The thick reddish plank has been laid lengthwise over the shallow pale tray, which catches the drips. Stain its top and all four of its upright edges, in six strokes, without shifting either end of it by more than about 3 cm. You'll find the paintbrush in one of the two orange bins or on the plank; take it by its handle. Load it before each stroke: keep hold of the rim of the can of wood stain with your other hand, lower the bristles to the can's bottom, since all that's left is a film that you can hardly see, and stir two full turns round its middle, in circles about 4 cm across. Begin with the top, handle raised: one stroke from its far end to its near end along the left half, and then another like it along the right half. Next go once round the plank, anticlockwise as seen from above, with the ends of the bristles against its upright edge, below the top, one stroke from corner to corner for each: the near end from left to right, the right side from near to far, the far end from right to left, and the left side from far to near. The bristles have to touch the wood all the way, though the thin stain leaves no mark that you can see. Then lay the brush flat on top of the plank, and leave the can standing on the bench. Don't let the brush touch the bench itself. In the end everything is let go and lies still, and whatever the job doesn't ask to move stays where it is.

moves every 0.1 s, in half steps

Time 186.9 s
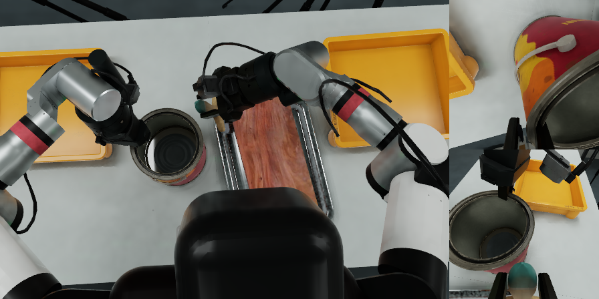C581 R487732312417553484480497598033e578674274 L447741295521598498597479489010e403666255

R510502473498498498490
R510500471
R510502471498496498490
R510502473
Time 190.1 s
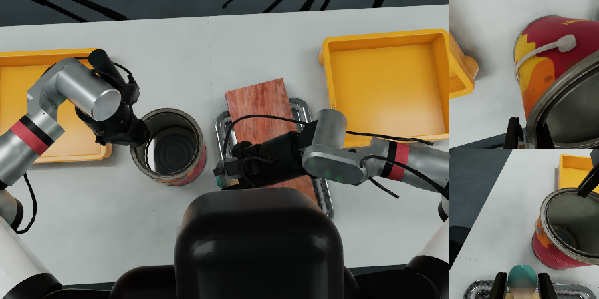C581 R499732270420556480475500597033e605671260 L447741295521598498597479489010e403666255

R508500470
R508502470
R508502470
R510502471
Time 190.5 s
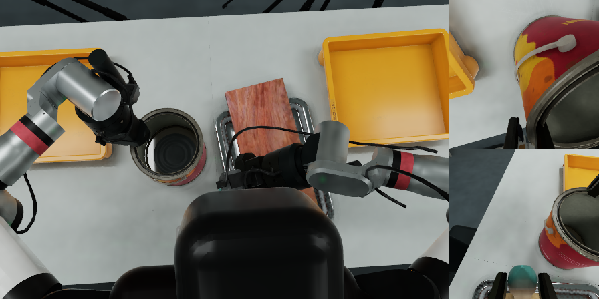C581 R501732264420556479475500597033e607670258 L447741295521598498597479489010e403666255

R510500471
R507500478
R507502478
R508500476
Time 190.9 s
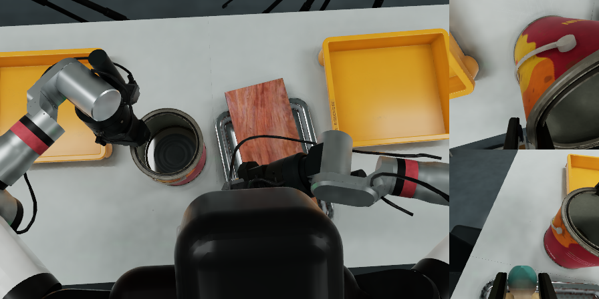C581 R502731259420556480475500597033e610669256 L447741295521598498597479489010e403666255

R510500471
R510500471500498500490
R510502471
R510502471
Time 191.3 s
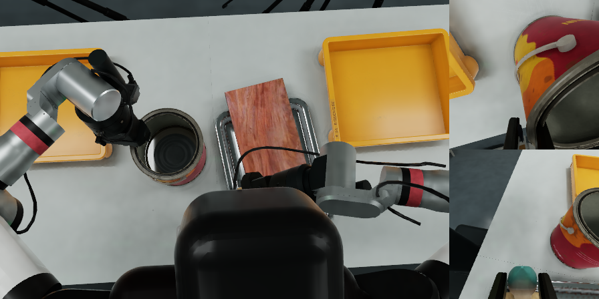C581 R504731253420556479474500597033e612669253 L447741295521598498597479489010e403666255

R510500471
R505500478
R507500478
R510500475
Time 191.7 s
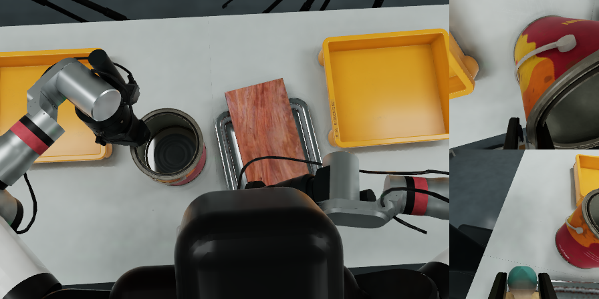C581 R506731249420556479474500597033e614668251 L447741295521598498597479489010e403666255

R510500471
R510500471
R510500471498498502490
R512500471
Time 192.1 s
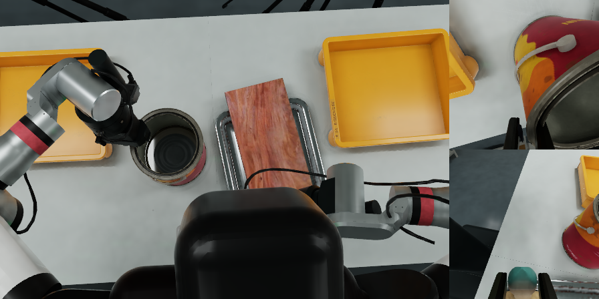C581 R508731243420555478474500597033e616667248 L447741295521598498597479489010e403666255

R512500471
R507500480
R507500480
R510500477500500502490
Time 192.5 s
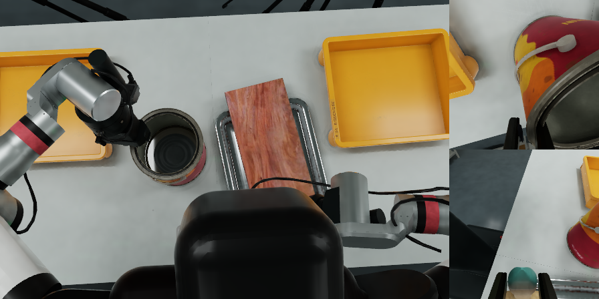C581 R509731239419555478474500596033e618666245 L447741295521598498597479489010e403666255

R514500471
R514500471498498502490
R512500471
R512500471498498502490
